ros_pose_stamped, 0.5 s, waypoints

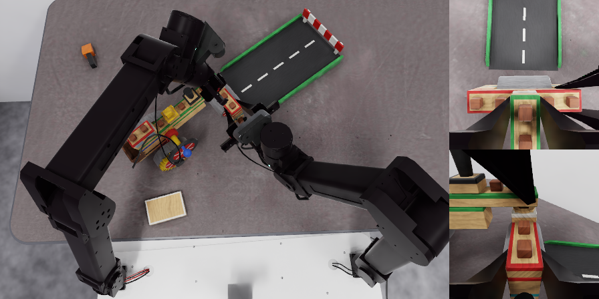R 389 -2 111, 82 52 -23, 56 -80 19, 31. L 432 37 166, 30 -43 -85, -82 -57 0, 31. Camera 76 32 765, 30 -1 -95, -5 -100 0
right_pose: {position: {x: 0.3895, y: -0.0021, z: 0.1106}, orientation: {x: -0.726, y: -0.292, z: -0.611, w: 0.115}}
right_gripper: {position: 0.0311}
left_pose: {position: {x: 0.4325, y: 0.0374, z: 0.1656}, orientation: {x: 0.851, y: -0.446, z: 0.245, w: 0.127}}
left_gripper: {position: 0.0312}

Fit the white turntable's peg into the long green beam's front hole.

right_pose: {position: {x: 0.3912, y: -0.0039, z: 0.1052}, orientation: {x: -0.732, y: -0.280, z: -0.607, w: 0.129}}
right_gripper: {position: 0.0000}
left_pose: {position: {x: 0.4359, y: 0.0335, z: 0.1591}, orientation: {x: 0.856, y: -0.448, z: 0.227, w: 0.119}}
left_gripper: {position: 0.0000}
